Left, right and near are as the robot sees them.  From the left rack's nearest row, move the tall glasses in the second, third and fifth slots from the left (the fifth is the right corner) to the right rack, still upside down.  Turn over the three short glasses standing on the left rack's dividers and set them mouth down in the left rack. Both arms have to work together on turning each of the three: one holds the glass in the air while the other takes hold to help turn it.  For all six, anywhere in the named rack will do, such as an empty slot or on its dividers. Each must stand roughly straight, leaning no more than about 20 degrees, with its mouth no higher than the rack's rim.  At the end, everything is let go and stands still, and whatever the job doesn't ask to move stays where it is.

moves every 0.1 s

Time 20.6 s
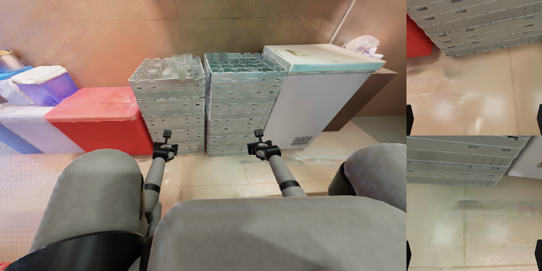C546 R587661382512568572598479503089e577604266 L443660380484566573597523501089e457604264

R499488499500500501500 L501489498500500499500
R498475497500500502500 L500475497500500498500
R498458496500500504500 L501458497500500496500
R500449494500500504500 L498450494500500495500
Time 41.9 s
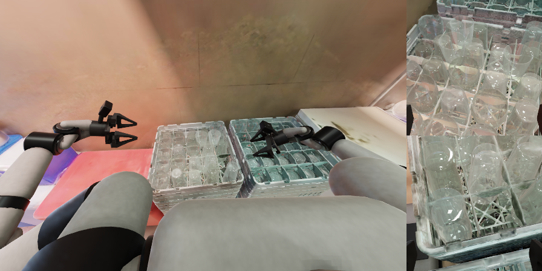C545 R552618342426566508511500599081e617568253 L429592348586540532536499407089e410572243

R484525486499499489500
R487521488499499490500
R489515492500500492500
R491511496501501494500
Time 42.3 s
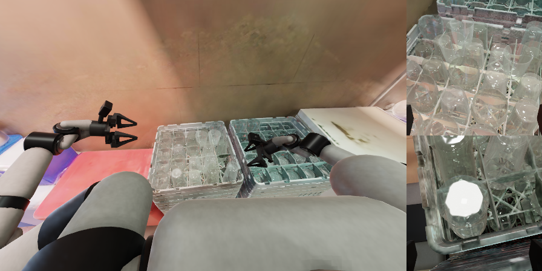C545 R547627336435576506509501600081e616569254 L429592348586540532536499407089e410572243

R492509496501500495500
R494507497501500496500e500494506
R497502500e502491506
R499501501501501497500
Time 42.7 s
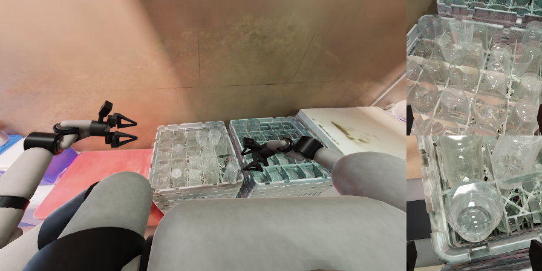C545 R544631334438578505509501600081e616569255 L429592348586540532536499407089e410572243

R499502501501501497500
R497504498500500497500
R497504499
R496502499501500498500e500494505
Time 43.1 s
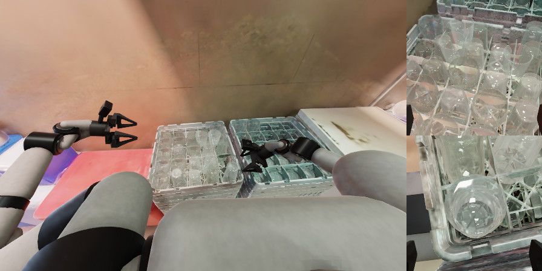C545 R543633333440580505509501600081e616569256 L429592348586540532536499407089e410572243

R497502499501500498500e501492506
hold
R504499504
R503499503
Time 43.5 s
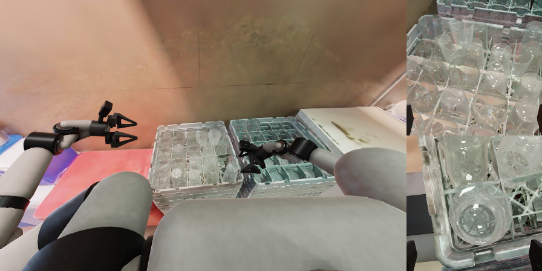C545 R541633333441580505508500600081e616568257 L429592348586540532536499407089e410572243

R503499503
R502499502
R502499502
R502499502
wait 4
R494509501
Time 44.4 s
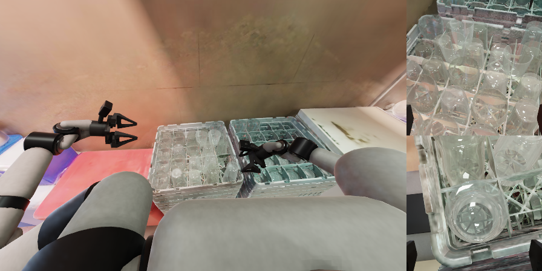C545 R542633333441581506509499600081e616568257 L429592348586540532536499407089e410572243

R488518502499500499500
R487512501
R487508501
R491509504e493506507
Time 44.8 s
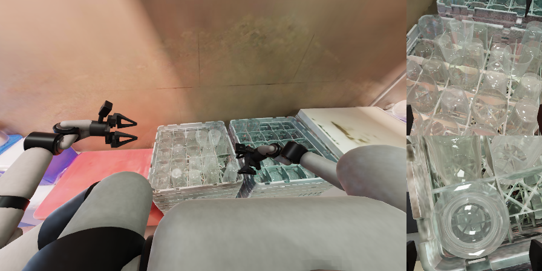C545 R539640334443582506509499600081e612574258 L429592348586540532536499407089e410572243

R487511500e493506507
R490508502
R493501505
R494501503
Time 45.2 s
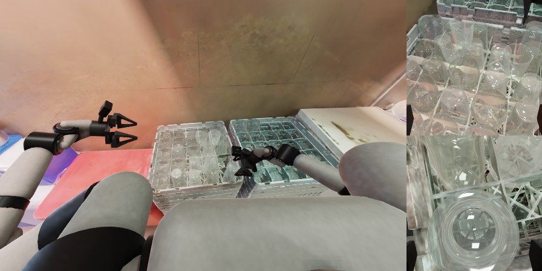C545 R536644334443582505509500600081e610576260 L429592348586540532536499407089e410572243

R493504500
R493505501
R493504501
R493503501
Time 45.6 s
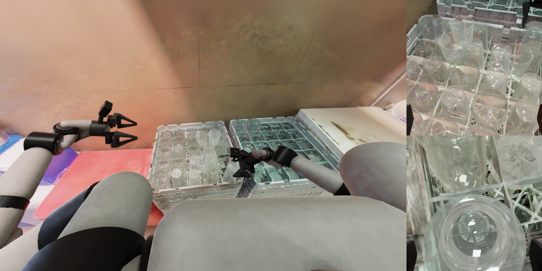C545 R535647334443582505509501600081e609578260 L429592348586540532536499407089e410572243

R494502501e497500505
R495500501500500500460e499498504
R497497502500500500460
R497496502500500501460
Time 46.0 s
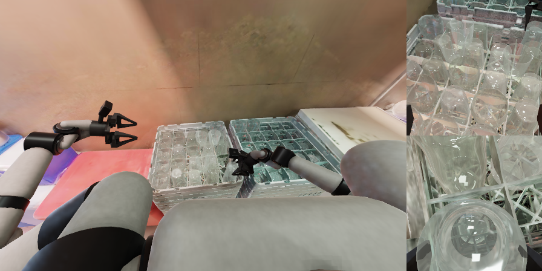C545 R534648334444583505509501600059e608578261 L429592348586540532536499407089e410572243

R496496501500499501460
R497496501500499501460
R497496501500500501460
R498497501
R498498500
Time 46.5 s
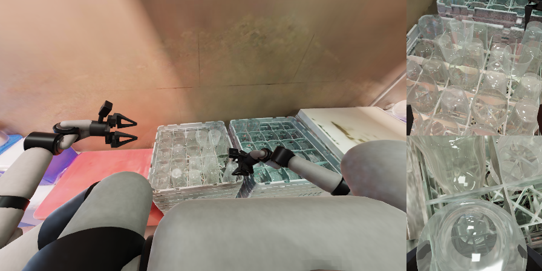C545 R534648335444583505510501600059e608578261 L429592348586540532536499407089e410572243

R498498500
R499498500
R499498500
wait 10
R500486500
R500474500
R501464501
